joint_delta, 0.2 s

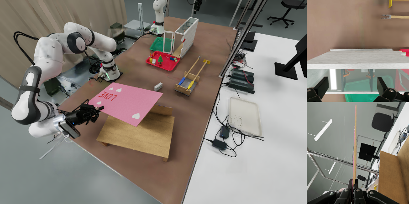R joints -78 48 6 -79 73 64 -55, 425 -987 322, 67 73 11, 29 -12 -95, 5. L joints 1 2 -27 -99 1 100 -23, 520 291 402, 0 1 -100, -4 -100 -1, 87. Camera 846 -1158 864, -30 51 -81, 87 48 -2

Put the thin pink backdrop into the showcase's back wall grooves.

R535394518367439494351495 L500500500500500500500501
